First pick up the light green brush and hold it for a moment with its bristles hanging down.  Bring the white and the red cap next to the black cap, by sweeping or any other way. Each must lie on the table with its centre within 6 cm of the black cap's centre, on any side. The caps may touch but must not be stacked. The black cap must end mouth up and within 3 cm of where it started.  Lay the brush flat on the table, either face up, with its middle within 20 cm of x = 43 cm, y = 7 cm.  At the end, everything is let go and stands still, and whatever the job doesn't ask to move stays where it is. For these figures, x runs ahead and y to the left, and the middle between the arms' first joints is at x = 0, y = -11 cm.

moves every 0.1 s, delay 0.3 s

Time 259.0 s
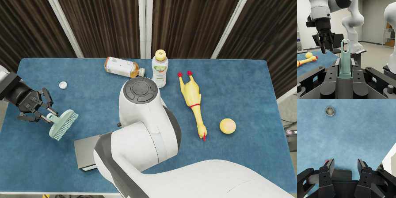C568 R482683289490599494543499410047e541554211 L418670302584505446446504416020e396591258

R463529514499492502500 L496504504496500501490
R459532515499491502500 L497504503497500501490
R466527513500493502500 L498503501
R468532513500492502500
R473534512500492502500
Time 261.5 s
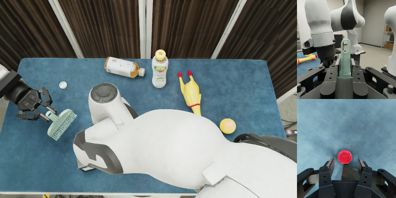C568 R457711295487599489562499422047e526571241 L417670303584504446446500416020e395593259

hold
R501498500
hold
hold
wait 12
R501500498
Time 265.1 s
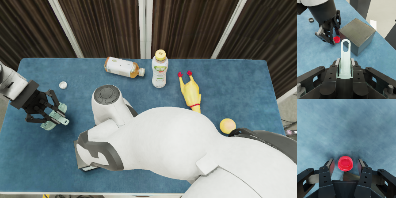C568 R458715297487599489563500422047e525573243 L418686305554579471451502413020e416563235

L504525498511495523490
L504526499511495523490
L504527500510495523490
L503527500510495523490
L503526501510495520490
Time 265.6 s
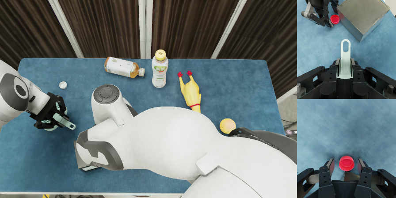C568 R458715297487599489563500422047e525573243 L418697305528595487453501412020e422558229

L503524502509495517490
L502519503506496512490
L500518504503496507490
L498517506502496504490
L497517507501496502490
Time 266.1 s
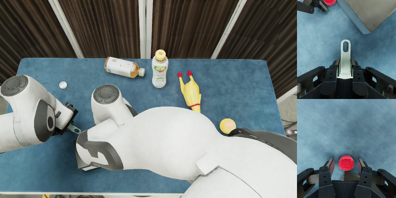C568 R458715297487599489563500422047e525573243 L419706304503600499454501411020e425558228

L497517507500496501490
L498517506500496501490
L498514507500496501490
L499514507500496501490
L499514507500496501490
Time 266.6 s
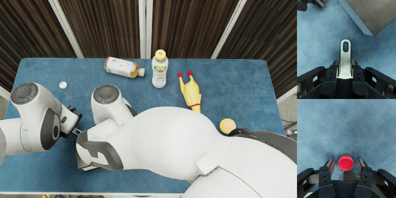C568 R458715297487599489563500422047e525573243 L419710303500600501454501411020e426559231

L499512508500496501490
L500510508500496500490
L500508508500496500490
L500507508500496500490
L500507508500496500490
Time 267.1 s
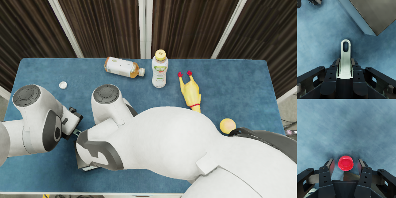C568 R458715297487599489563500422047e525573243 L419712303500600501454501411020e426560233

L500507508500496500490
L500506508499496500490
L500505507
L501503506
L501501503
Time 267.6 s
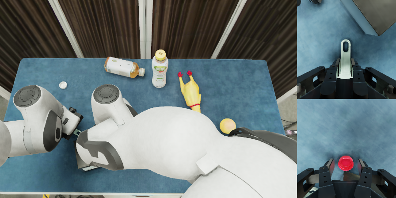C568 R458715297487599489563500422047e525573243 L419713304500600501456501410020e426561234

hold
L501499499
L501499497
L501499497
L501499497
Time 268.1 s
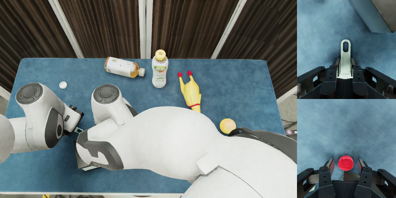C568 R458715297487599489563500422047e525573243 L419714306500600501458501409020e426562236

L500499497
L500499497
L500499497
L500499498
L500499498
L500499498
L500499498
L500499498
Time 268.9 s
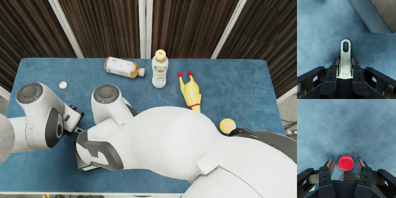C568 R458715297487599489563500422047e525573243 L419714306500600500457500409020e426562236

hold
hold
R500500500500500500460 L500499499501500500520
R500500500500500500460 L500499499501500500520
R500500500500500500460 L500499499501500500520
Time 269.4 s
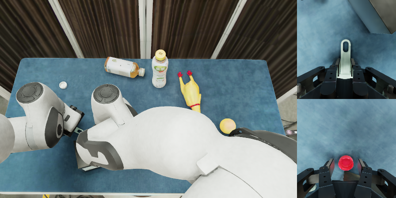C568 R458714297487599489563500422047e525573243 L419714305500600500457500410020e426562236

R500500500500500500466 L500499500501500500513
R500501500500500500472 L499498501501500500505
R500501500500500500472 L499498501
R500501500500500500472 L500498501
hold
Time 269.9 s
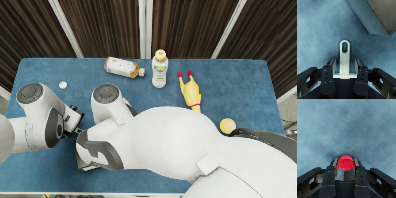C568 R458714297487599489563500422028e525573243 L419714305500600499457499409040e426562236

hold
hold
hold
hold
R504489500 L497488507
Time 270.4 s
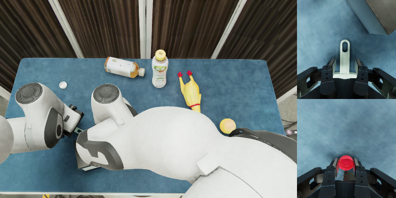C568 R458714297487599489563500422028e526572243 L419713305500600500458500409040e426561235

R508476501 L495475514
R520472503 L491473527500501500507
R530471505 L486474537499501500507
R539474504 L482480544499501501505
R544482502 L479490548
R545489500 L478499549497502501500
R545493500 L478506551496502501500
R531495497 L482511539496502501500
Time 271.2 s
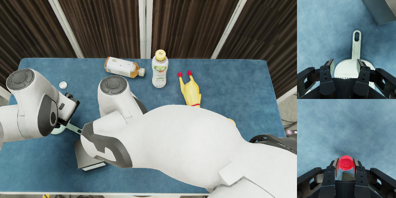C568 R468706301488599489563499422028e531568240 L416703316501600504459504409047e425561234

R530497498 L483513540496502501500
R531497499 L483512542496502501500
R537498501 L481510548496502501500
R529498500 L484509539497502501500
R529502501 L484512539497501500500
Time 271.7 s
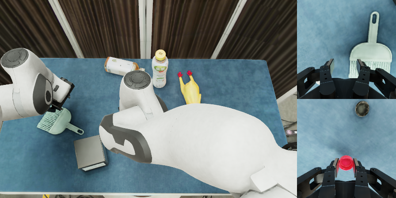C568 R481706303488599489563499422028e536565237 L411702330500600503458503409047e424565240

R525505501 L485514537497501500500
R523507501 L485514536496501500500
R521507502 L486514534497502500500
R517507502 L489513530497502500500
R511508502502501502490 L491515524497502500500
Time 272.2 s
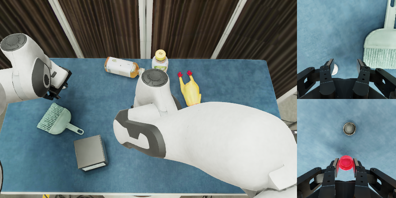C568 R493707304488598487563498422028e540564237 L406703342500600503459503409047e422570248

R506510502503501502490 L493516518497502500500
R503511502503501502490 L495517515497501500500
R501513502502501502490 L495517512497501500500
R501514503 L495516512497501500500
R501514504 L495515511497501500500
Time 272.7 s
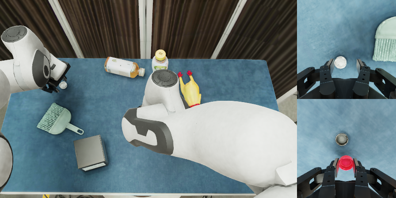C568 R498709304488599488563498422028e541565238 L403706349500600503458503409047e421575253

R501514504 L495514511497501500500
R500511505502501502490 L496511509497501500500
R500508505502501502490 L497509507
R499506505502501502490 L497507506
R499505505502501502490 L497506505
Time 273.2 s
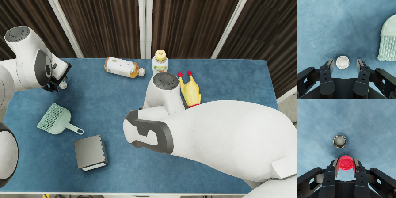C568 R498712303488598487563498422028e541566239 L403709351499600503458502409047e421578256

R499505505502501502490 L498506505
R499505505502501502490 L498506504
R499505504 L497506504
R500504502 L497505503
R499502501 L498503502
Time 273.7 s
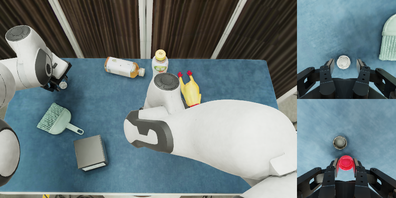C568 R498712304487598488563499422028e541566240 L403710352500600501458501409047e421579257

R499501500
hold
L500498499
L500498499
L500498498
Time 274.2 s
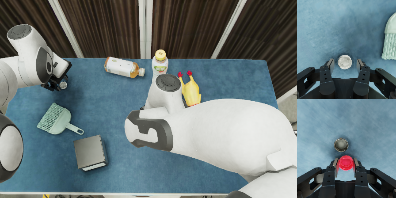C568 R498714305486598489562500422028e541567241 L402711353500600500457500410047e421581259

L500498498
L500498498
L500498498
L500498498
L500498498
L501499498
L501499498
L501499498
L501499498
L501499498
L501499498
L501500498
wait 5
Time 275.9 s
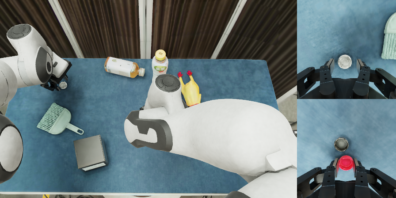C568 R498714304486598489562500422028e541567241 L402711353500600500457500410047e421581258

hold
L500503501
L500506502
L500508503
L500510503
L499513504
L499512504
L499512505
L499510506
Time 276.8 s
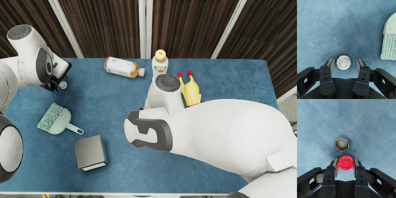C568 R498714305486598489562500422028e541567241 L402712352500600499457499410047e421581258

L499509507
L499508507
L499508507
L499507507
L499506507
L499503507
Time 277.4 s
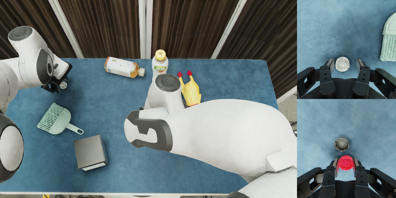C568 R498714305486598489562500422028e541567241 L402713351500600499457499410047e421582259

L500501506
L500499504
L500499502
hold
hold
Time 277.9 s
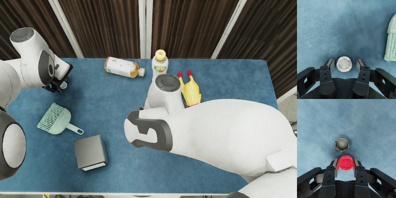C568 R498714305486598489562500422028e541567241 L402715353499600500457500410047e421583260

hold
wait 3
R500500499500500500519 L501500499500500499460
R500500499500500500519 L501500499500500499460
R500500499500500500519 L500500499500501499460
R500500499500500500513 L500500499500501500466
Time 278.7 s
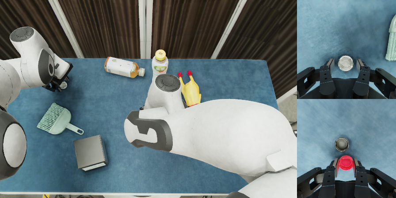C568 R498714305486598489562500422028e541567241 L402715354499600500458500409043e420583260

L500500498500501500471
L500500498500500500471
L500500498500500500471
hold
hold
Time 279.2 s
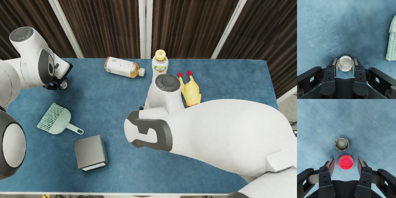C568 R498714305486598489562500422047e541566240 L402715354500600500457500410029e420583260

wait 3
R504486501501501499500 L506485496
R508472501501503499500 L511470494
R517464500502505498500 L524467489
R525460499502507497500 L535466483
R532460497502508497500 L544471477
R527471496501507497500 L536479479
R530475496501507497500 L536485478498498502490
R532478496500507497500 L536489478498498502490
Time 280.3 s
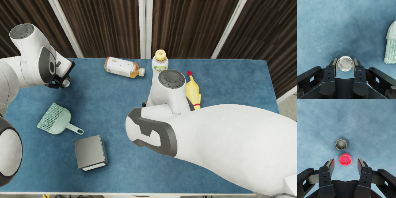C568 R502703306487599492557501418047e542562233 L410708352501600502456502410029e422579256

R537477497500508497500 L539492477499498502490
R531481498500506497500 L531492481499498502490
R533480498501506497500 L532492482500498503490
R534479498501507496500 L534492483501498503490
R538477498501507496500 L538492482502498503490
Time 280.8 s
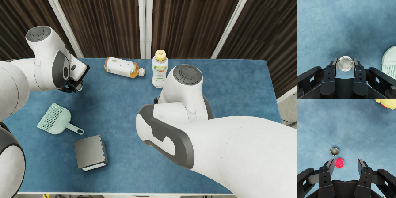C568 R513695306489599495549501413047e545557223 L425706345502600499455501411029e428574252

R532481498501505496500 L531492485502498503490
R534480498501506496500 L532492485502498503490
R536479498501506495500 L534492484502498503490
R540478498500507495500 L538492483502497503490
R534482498500505495500 L531493486501498503490
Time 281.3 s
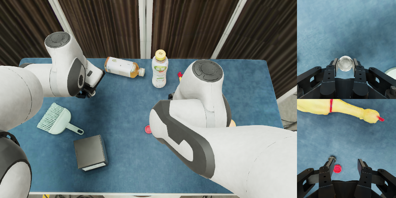C568 R523687306491600497541501409047e548554215 L439706340502600499455500411029e432571249

R535481498500506495500 L532493486501498503490
R536480498501506495500 L533493486502498502490
R539478498501507495500 L537493484502498502490
R533482498500506495500 L530493487502498502490
R531483498500505495500 L532493486502498503490
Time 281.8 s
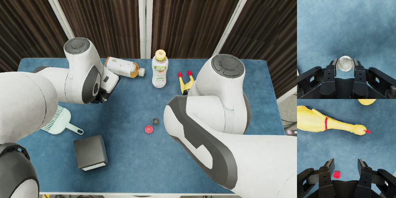C568 R533681306494600499534501406047e549553209 L451706335502600499455500411029e436569246

R529485498500505495500 L534493486502498503490
R530485499500505495500 L538493484502498503490
R525488499500504496500 L531493488502498502490
R519492499499502497500 L532494487503498502490
R513496499499501497500 L533494487503497502490
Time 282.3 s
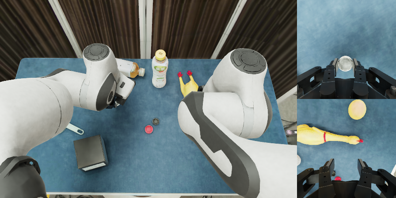C568 R544673306497600501525501403047e551552203 L467706329502600498455499411029e440568244

R509499500499500497500 L537495485502497502490
R508500500499499497500 L530494488502498502490
R508500500499499497500 L531499488502498502490
R508500500499499497500 L528502490502498502490
R506500501 L527505491502498502490
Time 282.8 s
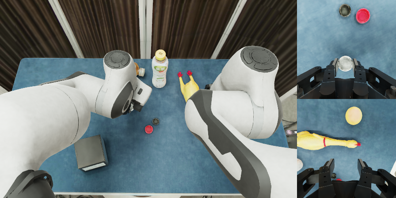C568 R546671306497600501523502403047e551552201 L481706323502600498455499411029e445568242

R504500501 L526507493503498502490
R502500502 L521507496503498502490
R500500502 L514511499502498502490
R499500502 L508512501502498502490
R499500502 L505513504502498502490
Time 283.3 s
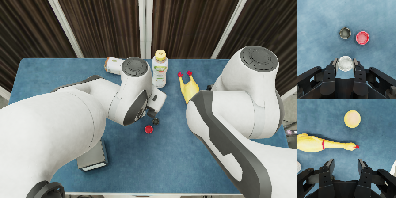C568 R549672305500600500524500403047e551552201 L491707318502600499455500411029e448568241

R499500502 L504513505502498502490
L505512505502498502490
L506511505502498502490
L507510506503498502490
L507508507503498502490
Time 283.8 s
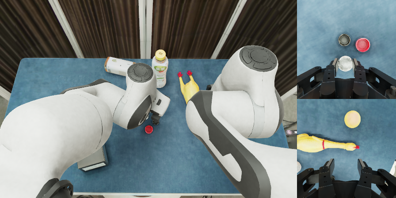C568 R548671305500600500524500403047e551552201 L493711317501600498455499411029e450570243

L506506507503498502490
L504503507502498502490
L503502508502498502490
L503501509502498502490
L503501509502498502490
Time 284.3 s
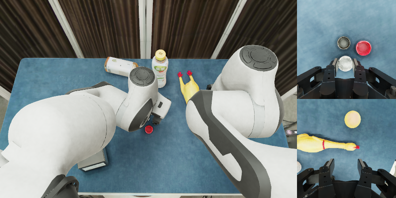C568 R548671305500600500524500403047e551552201 L494713316501600498456499410029e451571244

L503501508
L502501506
L501501503
hold
hold
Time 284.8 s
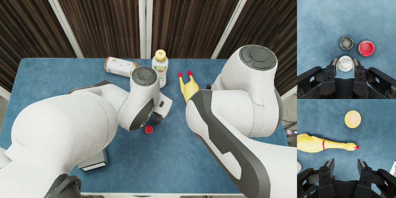C568 R548672306500600500524500403047e551552201 L494713318500600500457500410029e452572244

hold
hold
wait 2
L500499499500500500518
L500499499500500500518
L500499499500500500518
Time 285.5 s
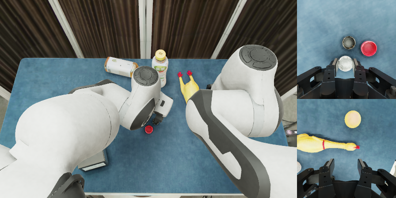C568 R548672306500600500524500403047e551552201 L494714319499600500457500410029e452572245

L500499499500500500512
hold
hold
hold
hold
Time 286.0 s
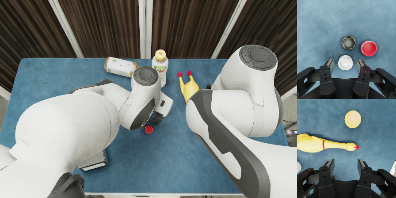C568 R548672306500600500524500403047e551552201 L494714319499600500457500410047e452572244

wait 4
L499488499
L499476499
L497459496
L495446491
L492438485
L490436480
L489444476
L488452475
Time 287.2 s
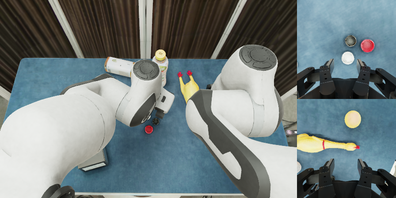C568 R548672306500600500524500403047e551552201 L495702320499600502457501410047e449567238

L490471478
L493486483
L496497487
L497502489
L498503491
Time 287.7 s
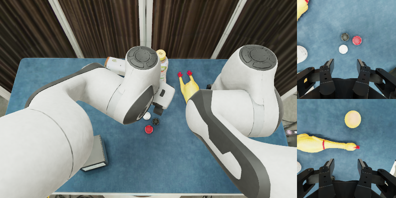C568 R548672306500600500524500403047e551552201 L492684316499600503457502410047e444560228

L499502492
L500501494
L500499496
L499498498
L499498499
